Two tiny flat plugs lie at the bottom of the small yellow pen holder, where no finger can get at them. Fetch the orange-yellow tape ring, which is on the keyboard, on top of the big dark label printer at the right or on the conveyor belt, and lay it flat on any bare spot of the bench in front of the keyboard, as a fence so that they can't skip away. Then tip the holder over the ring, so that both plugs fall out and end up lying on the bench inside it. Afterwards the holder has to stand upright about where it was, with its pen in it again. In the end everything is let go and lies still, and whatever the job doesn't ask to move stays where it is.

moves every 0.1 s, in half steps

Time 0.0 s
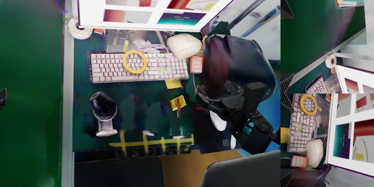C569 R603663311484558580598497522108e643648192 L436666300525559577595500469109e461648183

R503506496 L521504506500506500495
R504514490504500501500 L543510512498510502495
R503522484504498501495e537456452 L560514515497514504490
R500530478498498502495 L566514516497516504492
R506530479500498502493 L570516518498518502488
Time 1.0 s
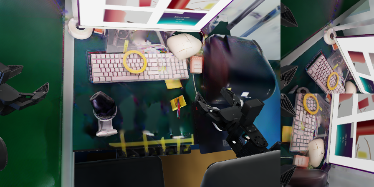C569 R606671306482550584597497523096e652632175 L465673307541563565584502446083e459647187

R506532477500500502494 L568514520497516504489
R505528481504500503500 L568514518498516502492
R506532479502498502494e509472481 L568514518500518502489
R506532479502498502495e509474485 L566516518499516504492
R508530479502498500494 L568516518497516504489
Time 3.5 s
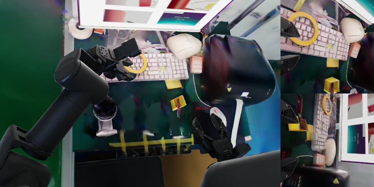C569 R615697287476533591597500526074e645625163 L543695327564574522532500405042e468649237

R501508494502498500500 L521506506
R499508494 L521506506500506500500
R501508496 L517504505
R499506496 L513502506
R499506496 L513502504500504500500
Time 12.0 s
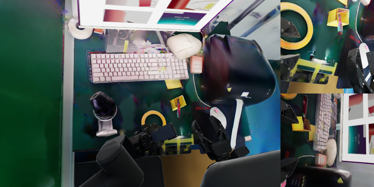C569 R615700286475531592597500526074e644627163 L575714270562575524537500407041e477658198

L504460503513500498500
L505466505525498496500
L508478501529496497500
L510480502529496495500
L513482504529498495500
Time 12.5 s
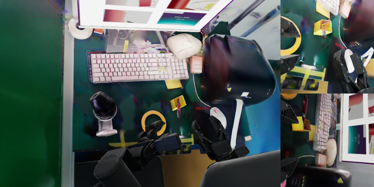C569 R615700286475531592597500526074e644627163 L577706273563565542540519410041e474656192

L511486508531496497500
L514486511531496497505
L517486509531498497505
L514486513531498495500
L514486511531496495500
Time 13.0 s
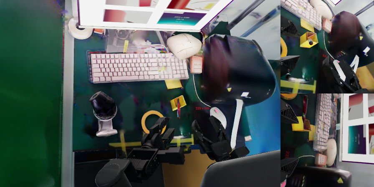C569 R615700286475531592597500526074e644627163 L580700278564546562545543422045e472655189

L512488510531496497500
L515486507529498497500
L507494505516498499500
hold
hold
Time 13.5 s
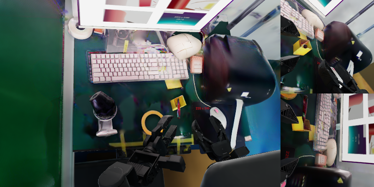C569 R615700286475531592597500526074e644627163 L582697280562532572549556433045e474655189

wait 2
L514504513
L526510527
L532514536
L532516538
L529514533500498500500
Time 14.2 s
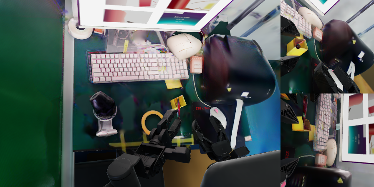C569 R615700286475531592597500526074e644627163 L589700287562532572549556433045e480658194

L525512529
L514508515498500500460
L503502505500500500460
L500500500500500500466
L500500500500500500486
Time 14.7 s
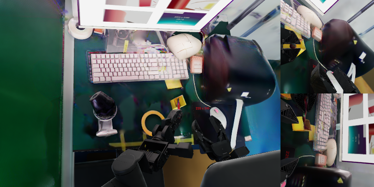C569 R615700286475531592597500526074e644627163 L591701290562532572549556433010e484659196

L500500500500500500491
L500500500500500500491
L500500500500500500491
R491502503 L496484489
R481506505504500501500 L490466476
R479508504 L489446480494500499491
R481508503 L489434492490502496491
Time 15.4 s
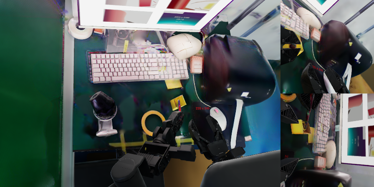C569 R613701286475529592596500526074e642629163 L590696287562534571549555432010e481658193

R487504504502500502500 L490438500495500495491e484496499
R483508503 L478464519485500491491
R477508504504500501500 L476472532474502485491
R475508506 L464474555472498485491
R475510506504500503500e498518514 L466480553472500485491
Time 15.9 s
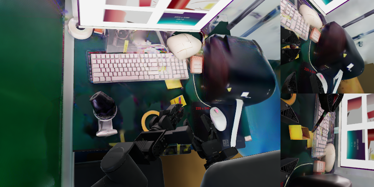C569 R607702287475527593596500526074e639632165 L585686292568540562552533421010e479658196

R475510506e501516516 L466480553472500485491
R473510505504500501500 L464482555472498485491
R483504503 L477486537485498491491
R487506502 L480488533487498494491
R489506504e508506512 L483492526481500491491
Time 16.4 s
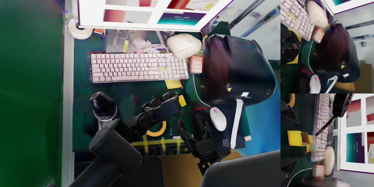C569 R602704288475524594597500526074e637636167 L580683301573545552554510416010e481659202

R487504504e510508514 L477486537485498491491e495502538
R489502502 L486494522491500494491e489498530
R492502501502500500500 L484496522492500497491
R494504501 L487498514490500496491
R494504501 L489496518492498497491
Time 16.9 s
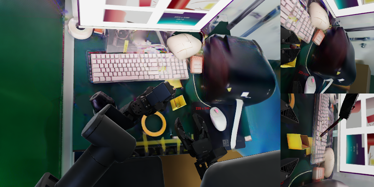C569 R600705289474524594596500526074e638637169 L577681306575546548554499416010e481660208

R496502501e508504510 L492498513492500497491
R496502501e510502510 L492498511494500497491e488498522
R494502501502498500500 L492498513494500499491e486496524
R496502501 L490500512494500499491
R496502501 L492498511494500497491
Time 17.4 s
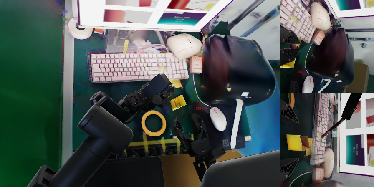C569 R599705289474523594596500526074e639638170 L575681308577546544553492416010e480659212

R496500499 L495500507
L497500504
hold
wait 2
R495510519
R491518539
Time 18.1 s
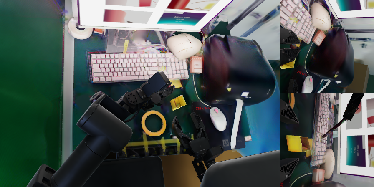C569 R598706290474523594596500527074e638639171 L575681309577546544553492416010e480659212

R487520553
R486522556502498502500
R487520553e498530546
R490516547e501524543
R493508527500500498460
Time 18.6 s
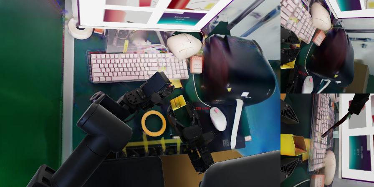C569 R595711302473522594596500528074e636647181 L575681309577547544553491416010e480659212

R500502510500500500460
R502500500500500500462
R502500500500500500481
R502500500500500500485
R502500500500500500485
R502500500500500500485
R500480500
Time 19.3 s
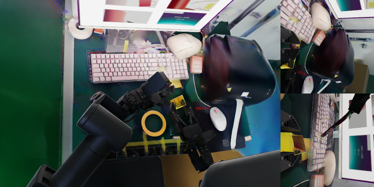C569 R595711303473522594596500528043e637647182 L575681309577547544553491416010e480659212

R500460500
R502450500
R504450501
R504470501
R504490501
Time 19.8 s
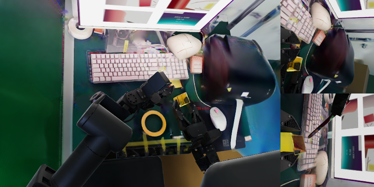C569 R594702303472522594596500528043e640643178 L575681309577547544553491416010e480659212

R504500499
hold
hold
R504500503
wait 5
R484496485510498490490
R471492471520494479490
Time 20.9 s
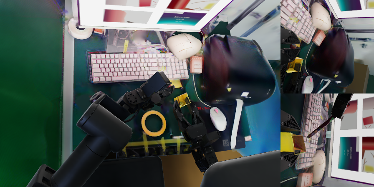C569 R593701302473518595596492529043e639643178 L575681309577547544553491416010e480659212

R458496460524492478490
R458496460524492478490
R458496462522492477490
R460494463524492478490
R460494463524492478490
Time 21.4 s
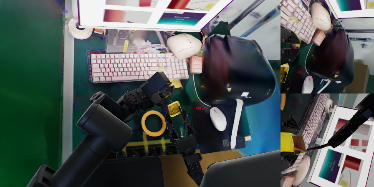C569 R585698293470504595590467530043e635645178 L575681309577547544553491416010e480659212

R458494462524492478490e502508513
R458492462524492478490e505506515
R456492462524490478490
R476498477524498455490
R491502494526504433490
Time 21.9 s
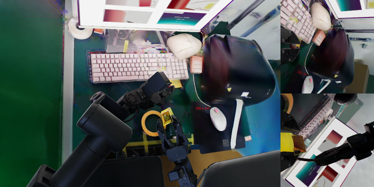C569 R575697285463492593569431522043e634646179 L575681309577547544553491416010e480659212

R502494500532508422490
R502494498535510415490e501488482
R500496498535510415490e500492488
R491494494535506415490
R494498497533508418490
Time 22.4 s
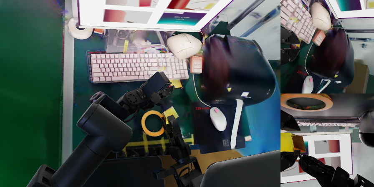C569 R576697285463490592504400491043e633644174 L575681309577547544553491416010e480659212

R494500497529508426490
R497510495520506445490e496508510
R497518495512504464490e503512519
R490518496509500473490
R492518499508502479490
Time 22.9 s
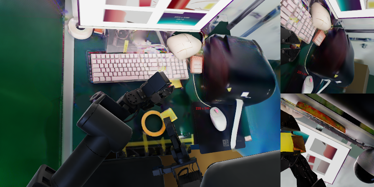C569 R576699285464491593455414474043e630646176 L575681309577547544553491416010e480659212

R496510499507502481490
R496504499505502481490e507506516
R498502500507502481490e513506517
R490500496507498481490
R494502499505500481490
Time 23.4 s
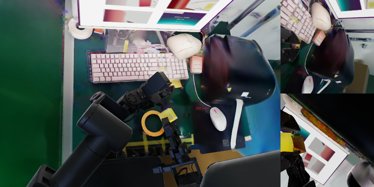C569 R576700285464491593440426469043e629648179 L575681309577547544553491416010e480659212

R498502498507502481490
R498502500507502483490
R500502500507502483490e507506516
R502502500511502470490e509508518
R492502499515502460490
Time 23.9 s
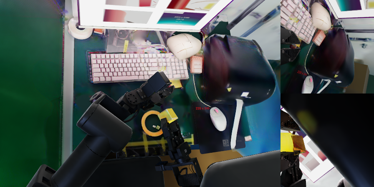C569 R576700285463491593425445465043e630649181 L575681309577547544553491416010e480659212

R498494500503502492490
R502484500489498527490
R494486497478492555490e544486506
R493494495470490576490e545486508
R485494493466488589490
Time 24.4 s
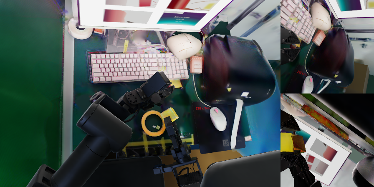C569 R577699285465491593457413476043e636647182 L575681309577547544553491416010e480659212

R489492496463488597490
R490492496462488599490
R496492499464490599490
R498494500464490599490
R500496502463488597490
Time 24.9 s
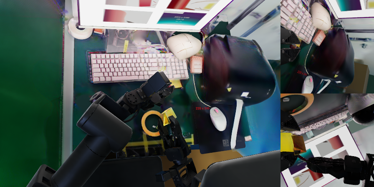C569 R575698284464492593549413511043e644645186 L575681309577547544553491416010e480659212

R502498502466490588490
R500498502470492580490
R510504512474498554490e511506528
R524510526476502530490e517496517
R529508531475504524490
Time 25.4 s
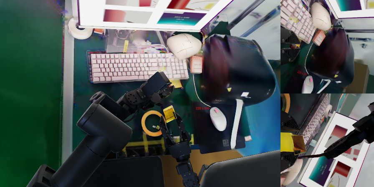C569 R580699289468498595586457528043e648645192 L575681309577547544553491416010e480659212

R533506534475506526490
R535506534473506526490
R535506534474506524490
R535508534475506524490
R533512534475506524490
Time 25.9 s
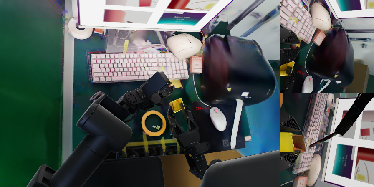C569 R590703299473515595595486529043e652642193 L575681309577547544553491416010e480659212

R519506520485502514490
R512512512492500509490
R512524512490502510490
R512522514492502509490
R508516512495500507490
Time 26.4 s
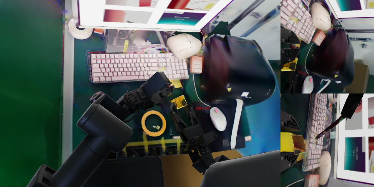C569 R594707302473521594596497528043e654642195 L575681309577547544553491416010e480659212

R507512509495500505490
R501510504
R500510502
R498512500
R496512499
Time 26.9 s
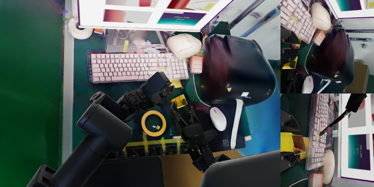C569 R596710304474523594596500527043e653643196 L575681309577547544553491416010e480659212

R494512499
R494510497
R494506497
R494504497
R494504497
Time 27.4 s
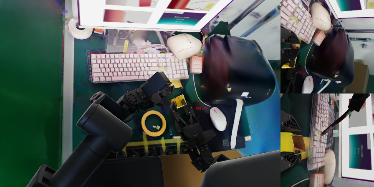C569 R596712304473522594596500527043e651644196 L575681309577547544553491416010e480659212

R495504495
R495504495
R495504495
R494504497
R494504497
R495504495 L507500483
R497504495 L516500466
R497504495 L523502449
R497502495 L524502443
R497502495 L527516450
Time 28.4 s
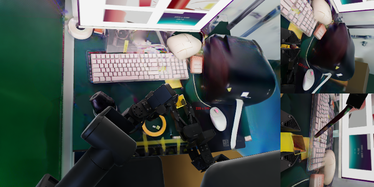C569 R595712304473522594596500527043e651644196 L578681300577546544554492416010e481660206

R496502497 L530530458500500500491
R498504498 L528546480e495498493
R498504498 L525556496e496500510
R498502498 L515552509
R498502498 L515542507
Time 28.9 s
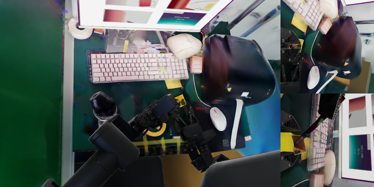C569 R595712304473522594596500528043e651644196 L585692296577546544554491416010e481660205

R498502498 L513532508
L511528508
R498502498500500500531 L505514505502500502530
R500502498500500500531 L502502502502500502530e487498514
R502498500500502500525 L500498502502500500524e483498515
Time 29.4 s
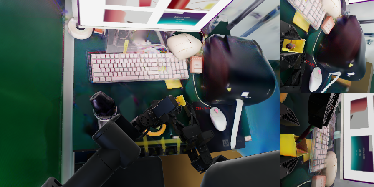C569 R594713303473523593596500528067e651644195 L587697297576547544554492416034e481660206

R503492505502502500510 L499498504502500500508
R508482491 L490484496
R512474476 L481472491
R516464452 L466452488
R521456439 L456438484
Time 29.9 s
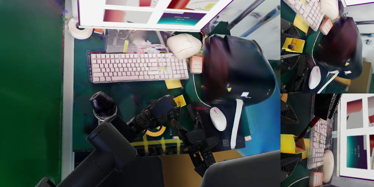C569 R596708298473522594596500527073e655640193 L583691295576547544554492416038e478659205

R517466450 L463446504
R509480469 L477468518
R507484483 L484480524
R506486487 L486482520
R505490493 L492488511
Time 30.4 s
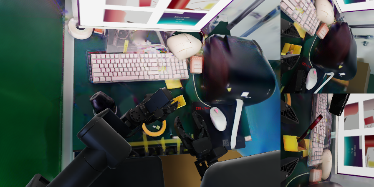C569 R599702289473523594596500528073e660634189 L577683298576547545554492416038e475658207

R502494498 L496492511
R502496502 L496494511
R504496503 L496494513
R504498503 L496496511
R504498503 L496496510
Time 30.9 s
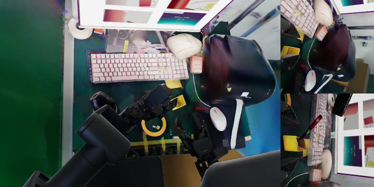C569 R599702289473522594596500528073e660633189 L576681300576547545554492416038e475658209

L496496511
L498496512
L499496508
Le490496510
Le490496508
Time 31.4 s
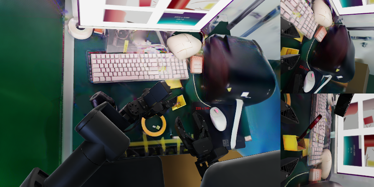C569 R599702289473522594596500528073e660633189 L576681302576546545554491416038e474658210

hold
hold
hold
hold
hold
hold
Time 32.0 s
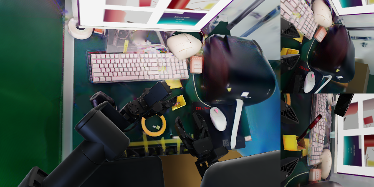C569 R599702289473522594596500527073e660633189 L576681302576547545554492416038e474658211

hold
hold
hold
hold
hold
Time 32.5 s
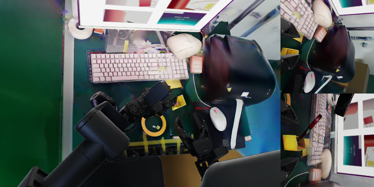C569 R599702289473522594596500527073e660633189 L576681302576547545554492416038e474658211

hold
hold
hold
hold
hold
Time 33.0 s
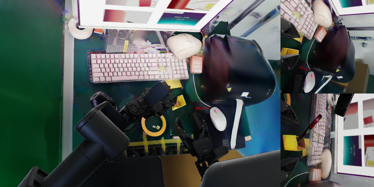C569 R599702289473522594596500527073e660633189 L576681302576547545554492416038e474658211

done
